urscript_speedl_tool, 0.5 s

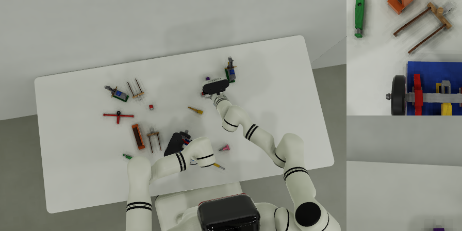R 150 1361 361, -16 77 61, 97 0 25, 33. L 44 1318 68, -14 99 7, 44 0 90, 22. Camera 1385, -1 99 16, 100 1 0

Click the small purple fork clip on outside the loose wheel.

speedl(in_tool([0.001, 0.000, 0.020, 0.00, 0.00, -0.01]), a=5) # right
rq_move(136) # right
speedl(in_tool([0.000, 0.001, 0.006, 0.00, 0.00, 0.00]), a=5) # left
rq_move(255) # left
